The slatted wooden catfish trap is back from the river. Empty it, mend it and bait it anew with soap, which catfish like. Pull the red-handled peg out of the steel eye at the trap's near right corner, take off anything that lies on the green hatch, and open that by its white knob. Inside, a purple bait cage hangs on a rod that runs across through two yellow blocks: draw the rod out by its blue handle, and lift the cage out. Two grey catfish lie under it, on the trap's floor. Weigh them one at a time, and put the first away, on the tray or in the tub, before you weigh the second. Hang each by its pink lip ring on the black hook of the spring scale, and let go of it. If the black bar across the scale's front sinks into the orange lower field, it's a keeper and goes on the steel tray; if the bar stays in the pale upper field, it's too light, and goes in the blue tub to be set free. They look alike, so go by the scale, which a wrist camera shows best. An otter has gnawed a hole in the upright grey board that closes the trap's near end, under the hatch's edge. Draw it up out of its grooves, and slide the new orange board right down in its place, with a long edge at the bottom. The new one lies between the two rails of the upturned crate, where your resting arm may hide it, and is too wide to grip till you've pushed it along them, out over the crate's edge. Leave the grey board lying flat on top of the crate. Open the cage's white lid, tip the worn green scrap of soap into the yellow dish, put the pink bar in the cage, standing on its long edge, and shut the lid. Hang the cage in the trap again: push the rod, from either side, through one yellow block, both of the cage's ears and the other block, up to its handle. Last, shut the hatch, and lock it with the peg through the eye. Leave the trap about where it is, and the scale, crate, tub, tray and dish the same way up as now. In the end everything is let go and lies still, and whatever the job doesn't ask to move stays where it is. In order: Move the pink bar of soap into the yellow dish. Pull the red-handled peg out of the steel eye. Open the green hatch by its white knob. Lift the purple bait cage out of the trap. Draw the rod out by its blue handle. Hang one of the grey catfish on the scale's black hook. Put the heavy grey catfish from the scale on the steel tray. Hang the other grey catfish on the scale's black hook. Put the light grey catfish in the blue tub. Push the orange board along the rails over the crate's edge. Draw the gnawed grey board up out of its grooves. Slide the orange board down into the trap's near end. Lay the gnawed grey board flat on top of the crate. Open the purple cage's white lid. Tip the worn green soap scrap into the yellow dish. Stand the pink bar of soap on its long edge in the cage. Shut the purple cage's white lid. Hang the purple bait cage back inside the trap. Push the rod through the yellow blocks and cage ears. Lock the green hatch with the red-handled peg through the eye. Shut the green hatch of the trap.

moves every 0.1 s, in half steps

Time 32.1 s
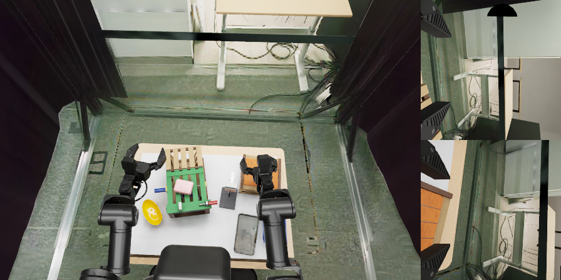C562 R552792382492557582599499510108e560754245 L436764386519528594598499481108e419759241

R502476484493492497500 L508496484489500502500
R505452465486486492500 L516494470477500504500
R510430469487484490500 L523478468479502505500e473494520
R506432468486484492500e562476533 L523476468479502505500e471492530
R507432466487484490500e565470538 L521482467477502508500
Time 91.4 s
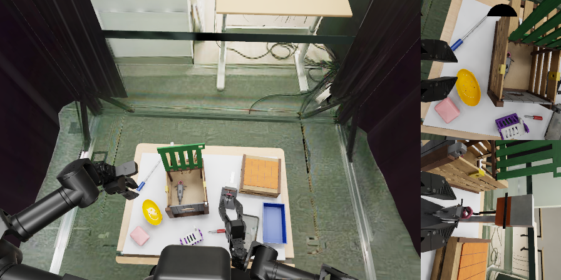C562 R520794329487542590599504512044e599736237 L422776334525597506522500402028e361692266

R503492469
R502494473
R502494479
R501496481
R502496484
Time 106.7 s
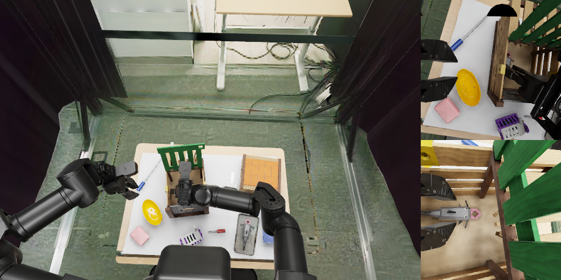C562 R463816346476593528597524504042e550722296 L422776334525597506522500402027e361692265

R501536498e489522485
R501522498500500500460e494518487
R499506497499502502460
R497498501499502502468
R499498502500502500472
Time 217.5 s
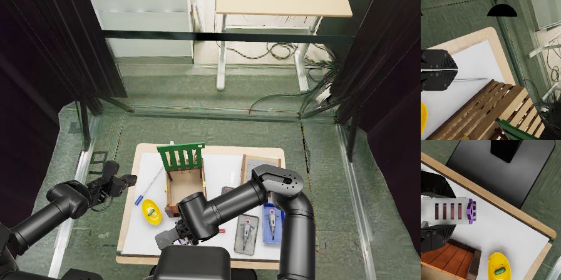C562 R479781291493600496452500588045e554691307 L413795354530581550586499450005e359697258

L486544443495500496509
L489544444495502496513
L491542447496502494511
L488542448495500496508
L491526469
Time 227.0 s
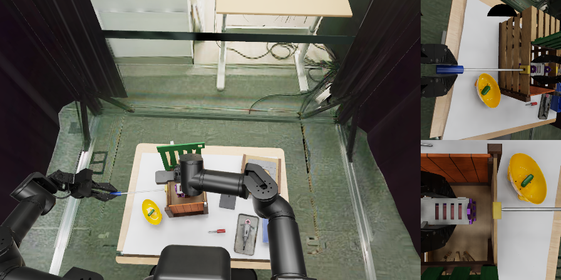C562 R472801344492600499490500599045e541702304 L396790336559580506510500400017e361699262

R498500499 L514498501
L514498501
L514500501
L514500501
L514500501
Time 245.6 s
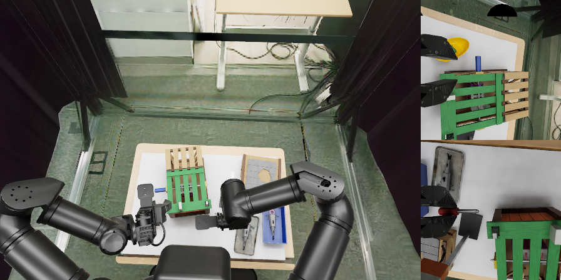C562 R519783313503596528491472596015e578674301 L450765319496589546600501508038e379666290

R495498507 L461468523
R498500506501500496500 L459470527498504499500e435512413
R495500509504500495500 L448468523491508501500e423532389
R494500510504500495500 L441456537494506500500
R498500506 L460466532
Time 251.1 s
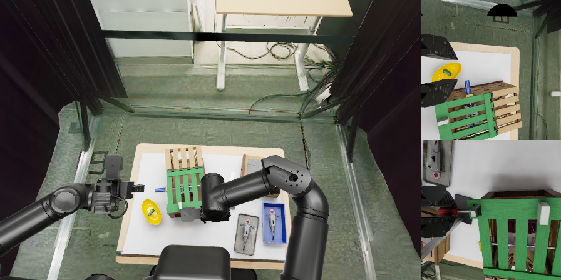C562 R510784325511593536488466593015e560673306 L427749330501594534600501496038e357680256

R474502496
R484500496
R488500498e495514502
R488502498e495516502
R484502496
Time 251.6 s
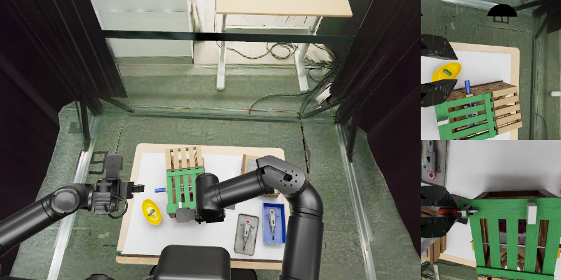C562 R505784324511593536488466593015e556675307 L427749330501594534600501496038e357680256

R484500496
R484502498
R488502498
R488502498
R493502497
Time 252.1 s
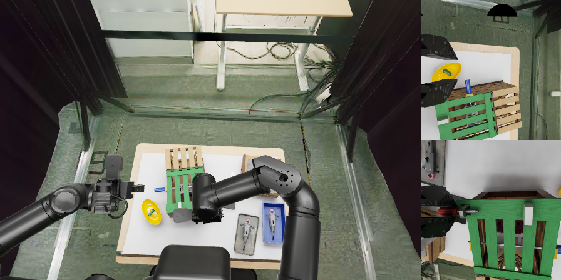C562 R503784324511593536488466593015e554675307 L427749330501594534600501496038e357680256

R493502497
R493502497
R493502497
R493502497
R493502497
R493502497
R494500498485500501500
R494500498472500500500
R496500499468502498500
R498498499469502497500
R494498500479500498500
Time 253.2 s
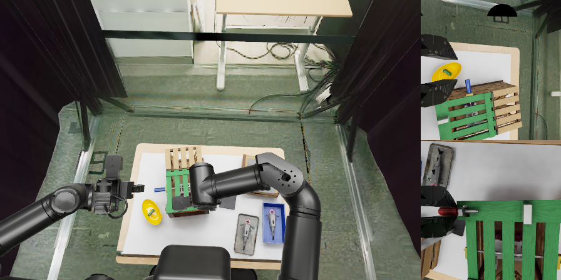C562 R503784324513598512488489599015e554673307 L427749330501594534600501496038e357680256

R489500500487500499500
R494500500
hold
hold
hold
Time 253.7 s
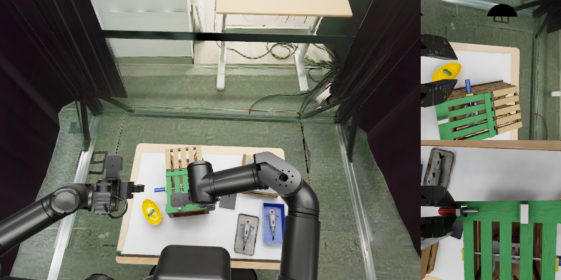C562 R502784324514599508488493599015e552672307 L427749330501594534600501496038e357680256

R499500502500500500519
R499500502500500500519
R500500500503500499515
R502500501503500499506
hold
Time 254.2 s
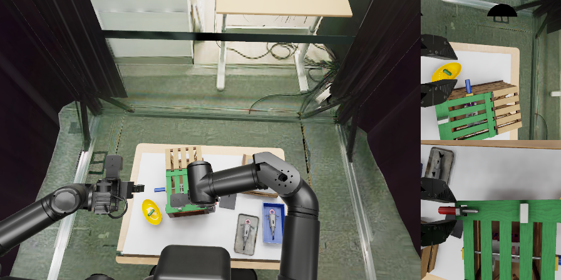C562 R502784324514599509488492599033e552672307 L427749330501594534600501496038e357680256

hold
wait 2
R498456495499502502500
R494414489
R510412491503514510500
R534434483502526516500
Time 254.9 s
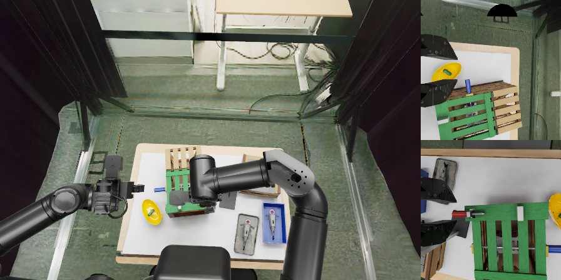C562 R503771320510599508495493600033e559665304 L427749330501594534600501496038e357680256

R555452480501534520500
R554454478501534520500e608466460
R556456477501534520500e608466449
R561456481501536520500
R563460477501536520500
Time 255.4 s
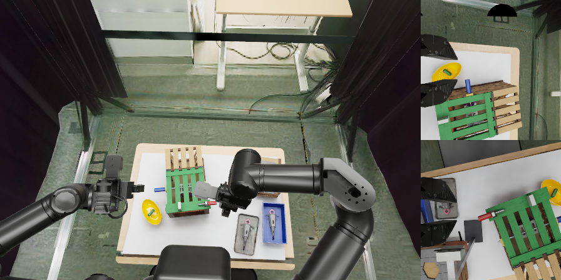C562 R517760314494600507528495596033e586660293 L427749330501594534600501496038e357680256

R559460476501534520500
R558458473501534520500
R559458476501536520500
R536476486502522511500
R510492497501506503500
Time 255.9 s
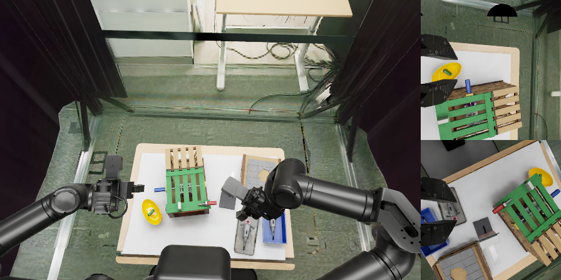C562 R529751309483598511551499586033e607662275 L427749330501594534600501496038e357680256

hold
hold
hold
hold
hold
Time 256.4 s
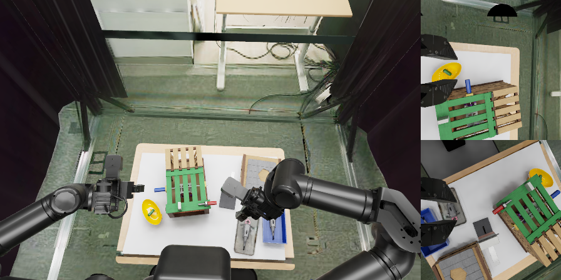C562 R529751308483598511550500586033e607662275 L427749330501594534600501496038e357680256

hold
hold
hold
hold
hold
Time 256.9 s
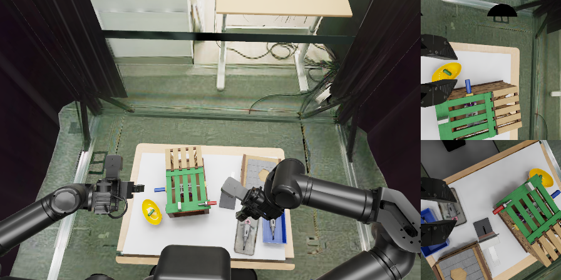C562 R529751308483598511550500586033e607662275 L427749330501594534600501496038e357680256

hold
hold
hold
hold
hold
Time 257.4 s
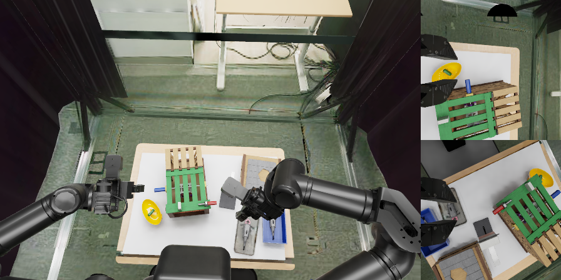C562 R529751308483598511550500586033e607662275 L427749330501594534600501496038e357680256

done
